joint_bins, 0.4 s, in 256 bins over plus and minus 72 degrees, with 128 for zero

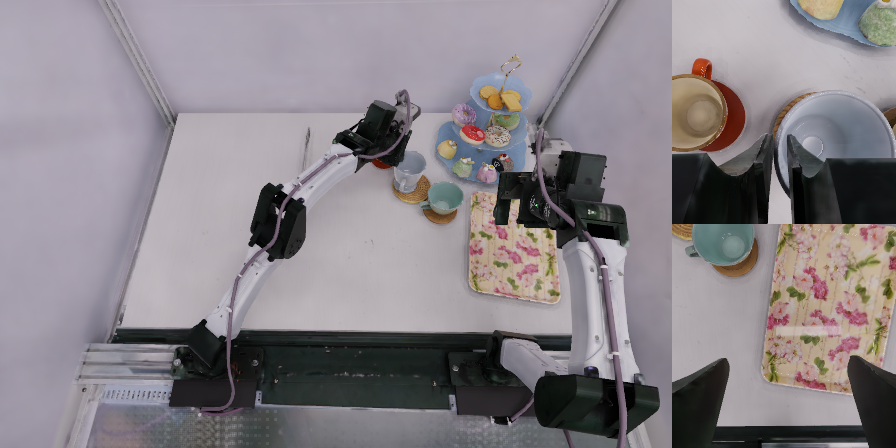R joints -8 60 68 -54 -6 -6, 264 -329 242, 69 1 -72, 0 -100 -1, 86. L joints -37 151 142 -26 8 -2, 531 -121 102, 57 -60 -57, -67 -74 11, 8. Camera -178 14 941, 50 3 -86, 3 -100 -2

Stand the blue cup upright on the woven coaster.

128 128 128 128 128 128 254 128 128 127 129 128 128 105
